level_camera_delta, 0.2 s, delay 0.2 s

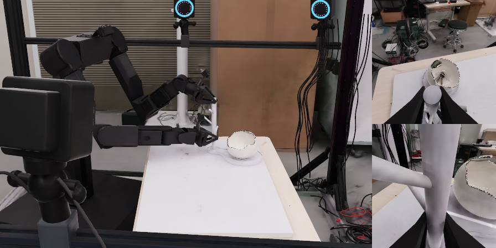R 130 729 1827, 93 17 32, 33 -3 -94, 20. L 123 558 1828, 87 42 -24, -26 -1 -97, 20. Camera 819, 0 34 94, 100 0 0

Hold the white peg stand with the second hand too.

R500499502501500500480 L500499501500500500526
